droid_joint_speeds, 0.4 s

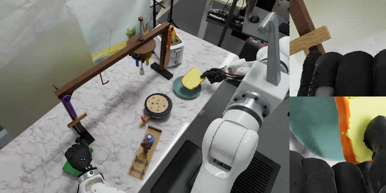R joints -149 -48 105 -127 60 23 -30, 293 -333 99, 94 34 -8, -7 42 90, 2, tips 30 -147 200, 33 -141 180, 12 -122 113, 25 -126 115, 25 -115 98. L joints 106 -33 -97 -79 65 -22 37, 474 449 199, 47 -42 -78, 85 -3 53, 48, tips -25 136 196, -14 191 200, -8 130 109, -4 126 98, 9 126 85. Camera 41 551 1052, 36 -46 -81, -79 -61 0

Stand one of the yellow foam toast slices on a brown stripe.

[-0.03, -0.02, -0.18, -0.07, -0.27, -0.21, -0.05, 1.00, 0.000, 0.000, 0.000, 0.000, 0.000, 0.000, 0.000, 0.000, 0.000, 0.000, 0.000, 0.000, 0.000, 0.000, 0.000, 0.00, 0.00, 0.00, 0.00, 0.00, 0.00, 0.00, 0.49, 0.000, 0.000, 0.000, 0.000, 0.000, 0.000, 0.000, 0.000, 0.000, 0.000, 0.000, 0.000, 0.000, 0.000, 0.000]
